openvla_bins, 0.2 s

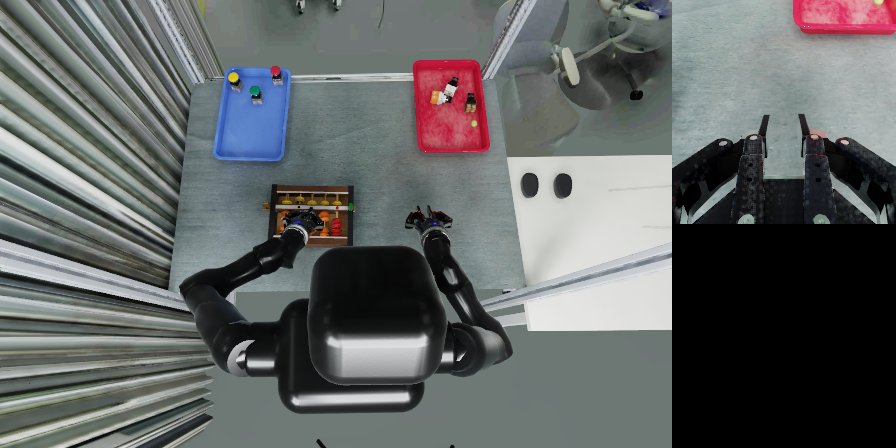R 268 -42 1190, 0 -51 86, 100 -2 -1, 29. L -83 -41 1260, 21 -47 86, -96 -25 10, 0. Camera 1247, -2 -30 -96

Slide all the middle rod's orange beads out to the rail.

128 128 128 128 128 128 85 128 131 128 128 128 128 0
